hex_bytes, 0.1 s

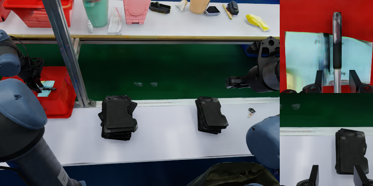R 349 465 389, -2 86 51, 100 -1 7, 42. L -454 766 568, 16 99 -1, 8 -2 -100, 32. Camera 904, 5 81 59, 100 -6 0

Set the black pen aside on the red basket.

8008008008008008008637FF7FC801800800800AB0
